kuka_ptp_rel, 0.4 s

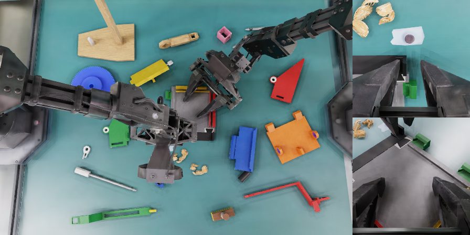R joints -29 35 29 -86 -60 29, 50 -16 20, -61 69 -40, 74 67 3, 51. L joints -4 25 15 1 52 88, -30 54 18, 0 3 -100, 3 100 3, 20. Camera -156 -7 792, 22 4 -97, 0 -100 -5

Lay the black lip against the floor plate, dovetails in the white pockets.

R: GRIP(49.9)
L: PTP_REL {A1 -0.12, A2 -2.00, A3 -1.18, A4 0.10, A5 3.24, A6 -0.12}
L: GRIP(19.9)
